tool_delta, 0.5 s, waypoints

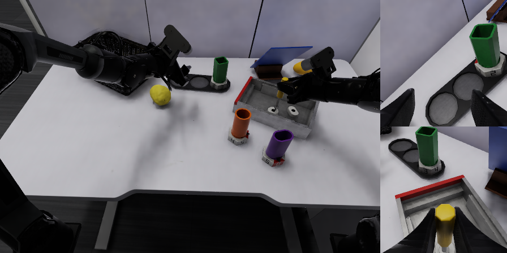R 256 407 481, -55 45 70, 79 -1 62, 16. L -32 387 564, 42 44 79, 67 44 -60, 54. Camera 536, -1 77 63, 100 1 0

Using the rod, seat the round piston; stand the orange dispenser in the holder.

R501500500500500500484 L584624408452552492501
